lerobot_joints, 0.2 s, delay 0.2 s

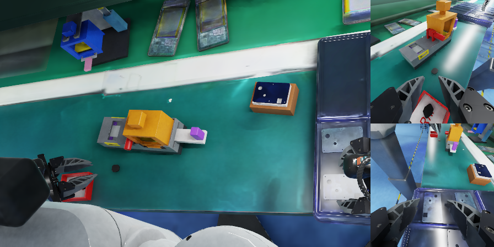R joints -8 8 -32 -118 27 -15 46, 207 -225 61, 0 71 -71, 100 5 6, 60. L joints 22 25 32 -111 -44 -19 -29, 206 343 46, 48 -56 -67, -76 -65 0, 31. Camera 19 -339 817, 32 48 -82, 17 -88 -45
{"right_j1.pos": -8.0, "right_j2.pos": 8.1, "right_j3.pos": -32.3, "right_j4.pos": -117.5, "right_j5.pos": 26.6, "right_j6.pos": -14.9, "right_j7.pos": 46.2, "right_grip.pos": 77, "left_j1.pos": 22.1, "left_j2.pos": 25.5, "left_j3.pos": 32.1, "left_j4.pos": -111.3, "left_j5.pos": -43.6, "left_j6.pos": -19.3, "left_j7.pos": -29.0, "left_grip.pos": 39}

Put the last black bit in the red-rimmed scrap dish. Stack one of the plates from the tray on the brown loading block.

{"right_j1.pos": -8.0, "right_j2.pos": 8.1, "right_j3.pos": -32.3, "right_j4.pos": -117.5, "right_j5.pos": 26.6, "right_j6.pos": -15.0, "right_j7.pos": 46.1, "right_grip.pos": 77, "left_j1.pos": 19.4, "left_j2.pos": 21.1, "left_j3.pos": 36.4, "left_j4.pos": -113.5, "left_j5.pos": -42.4, "left_j6.pos": -16.5, "left_j7.pos": -23.3, "left_grip.pos": 39}
